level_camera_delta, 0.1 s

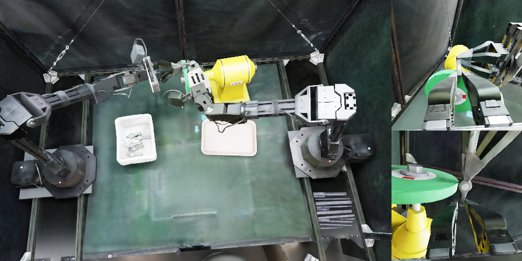R -19 802 516, -27 28 92, -26 -94 21, 13. L -72 803 505, 95 6 30, 31 -32 -90, 8. Camera 1044, -1 95 32, 100 1 0

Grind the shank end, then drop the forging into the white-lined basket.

R504487495499501502512 L502485501503501499492
